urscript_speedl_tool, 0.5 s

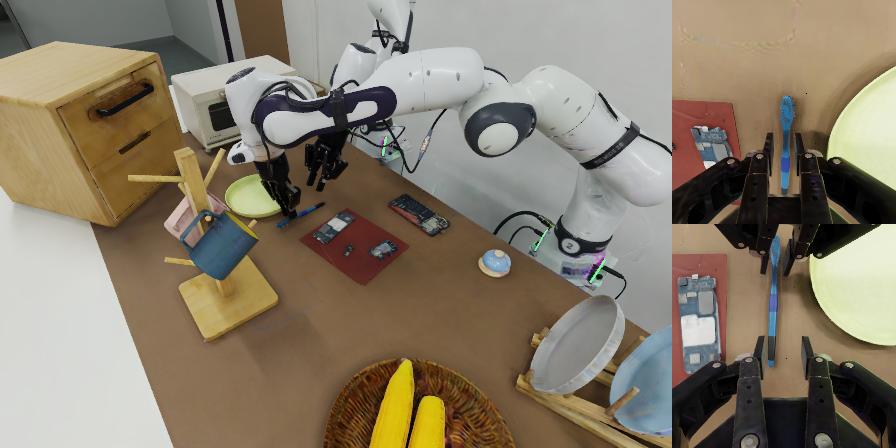R -55 574 800, -36 87 -35, -70 0 71, 35. L -119 606 724, 22 97 -8, -68 21 70, 23. Camera 638, 0 67 75, 100 0 0

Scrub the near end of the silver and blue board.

speedl(in_tool([0.000, 0.000, 0.000, 0.00, 0.00, 0.00]), a=5) # right
rq_move(156) # right
speedl(in_tool([-0.015, -0.133, -0.107, -0.13, 0.08, 0.09]), a=5) # left
rq_move(113) # left
